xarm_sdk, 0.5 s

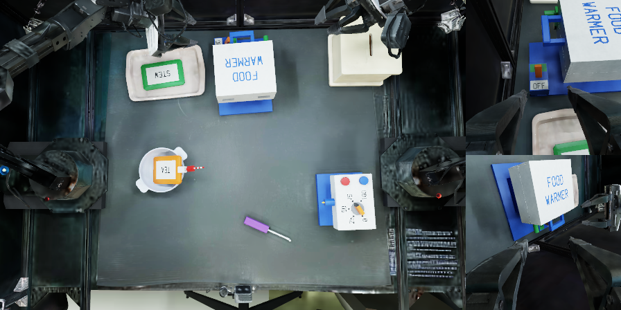R 302 -176 248, -22 72 -66, 10 69 72, 45. L 345 119 144, 4 -82 -57, -100 -6 2, 44. Camera -9 5 871, 7 2 -100, -1 -100 -2
right.set_servo_cartesian([302.0, -176.1, 248.0, 132.6, -13.1, -174.6])
right.set_gripper_position(602)
left.set_servo_cartesian([344.8, 119.3, 144.2, 178.0, -55.4, -85.1])
left.set_gripper_position(595)

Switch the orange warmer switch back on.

right.set_gripper_position(605)
left.set_servo_cartesian([339.1, 140.9, 175.0, 178.9, -55.4, -85.3])
left.set_gripper_position(611)
